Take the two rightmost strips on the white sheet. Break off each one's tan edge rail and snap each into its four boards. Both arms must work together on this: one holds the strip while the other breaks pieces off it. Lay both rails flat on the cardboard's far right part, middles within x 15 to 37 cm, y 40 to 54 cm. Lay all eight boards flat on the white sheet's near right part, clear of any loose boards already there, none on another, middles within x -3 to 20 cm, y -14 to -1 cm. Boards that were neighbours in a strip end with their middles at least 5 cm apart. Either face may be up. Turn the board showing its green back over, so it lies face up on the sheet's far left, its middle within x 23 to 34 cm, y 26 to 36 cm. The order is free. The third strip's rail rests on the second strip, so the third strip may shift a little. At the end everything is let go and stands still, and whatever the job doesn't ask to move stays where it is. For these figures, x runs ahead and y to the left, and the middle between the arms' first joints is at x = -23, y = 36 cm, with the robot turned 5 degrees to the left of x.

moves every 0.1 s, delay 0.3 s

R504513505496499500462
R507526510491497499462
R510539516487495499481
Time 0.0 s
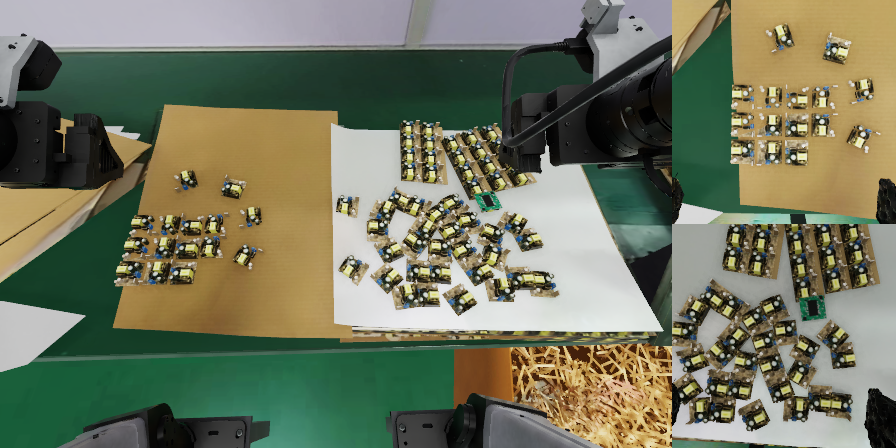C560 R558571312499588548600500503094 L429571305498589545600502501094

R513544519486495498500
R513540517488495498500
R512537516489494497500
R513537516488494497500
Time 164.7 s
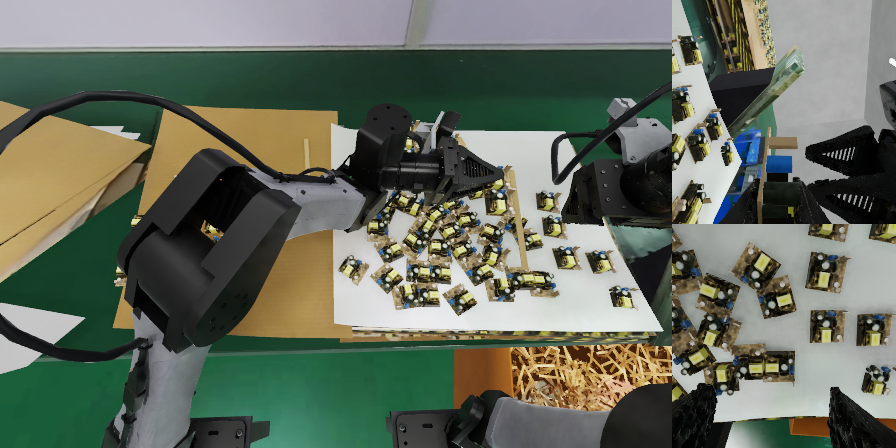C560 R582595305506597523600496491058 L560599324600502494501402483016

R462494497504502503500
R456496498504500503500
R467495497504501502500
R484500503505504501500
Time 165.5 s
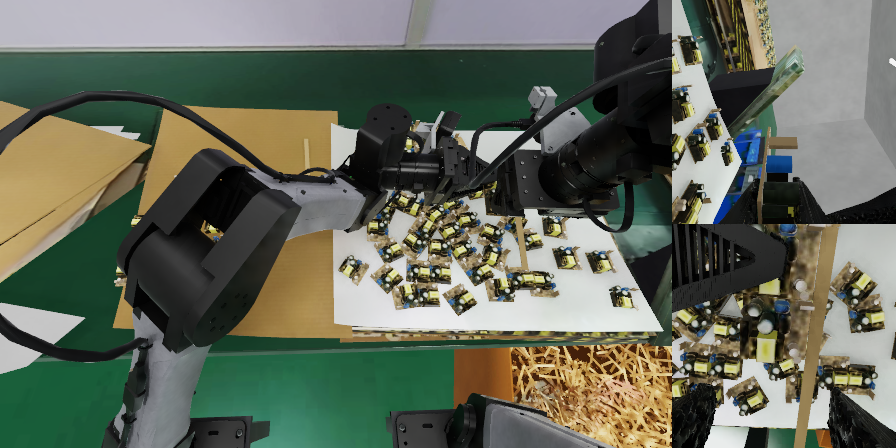C560 R559595308499597526600502497058 L560599324600502494501402483016

R501503511504502499500
R501503510504502499500
R501505509503501499500
R501506508
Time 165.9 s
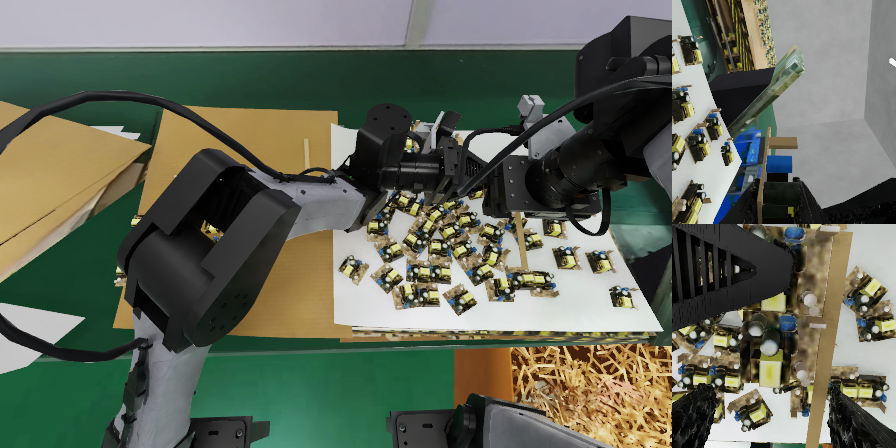C560 R559598310499596527600502496058 L560599324600502494501402483016

R501505509
R501503508
R501501506
R500499504
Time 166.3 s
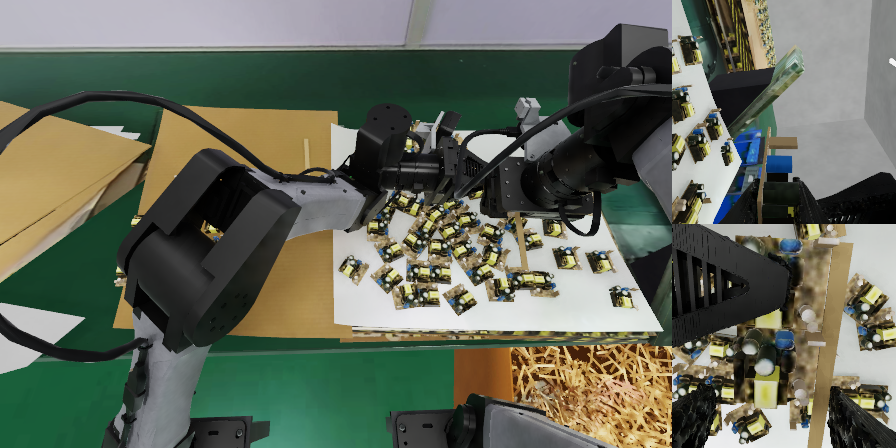C560 R559600311499596529600502495058 L560599324600502494501402483016

R500498503
R500498503
R500498503
R500498503
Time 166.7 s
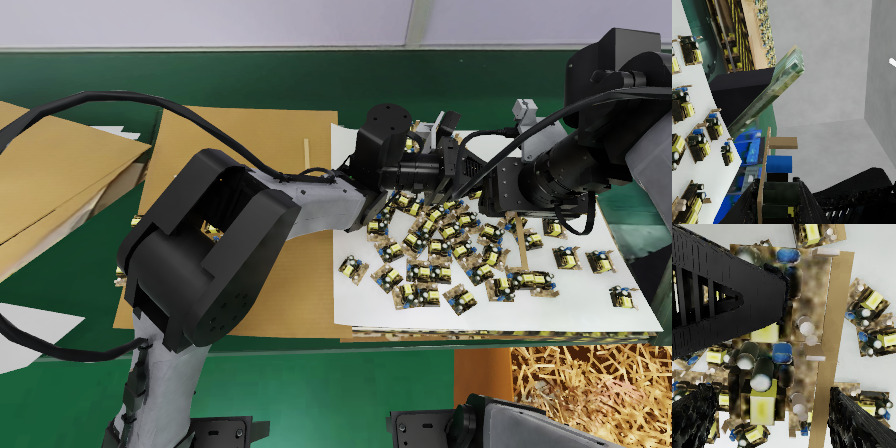C560 R559601313499596529600502495058 L560599324600502494501402483016

R500498502
R500498502
R499498502
R499498502
R500498502
R500498501
R500498501
R500498501
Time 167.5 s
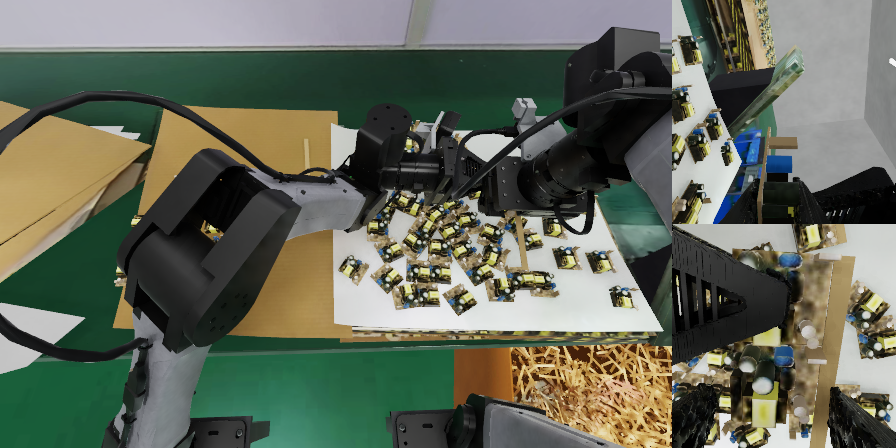C560 R559601313500596529600502495058 L560599324600502494501402483016

R500498501
R500498501
R500498501
R500498501
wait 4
